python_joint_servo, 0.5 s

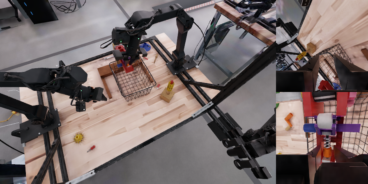R joints -3 100 99 -73 2 89, 25 -81 215, 4 26 -96, -3 -96 -26, 20. L joints -21 75 66 -40 -1 113, -125 119 225, -22 -61 -76, 62 52 -59, 24. Camera -445 102 774, 44 -23 -87, -46 -89 1
right.servo_j([-0.052, 1.737, 1.719, -1.273, 0.032, 1.547])
right.gripper.move(0.020)
left.servo_j([-0.358, 1.303, 1.152, -0.700, -0.009, 1.977])
left.gripper.move(0.024)

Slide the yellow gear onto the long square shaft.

right.servo_j([-0.051, 1.735, 1.847, -1.398, 0.022, 1.544])
right.gripper.move(0.019)
left.gripper.move(0.026)
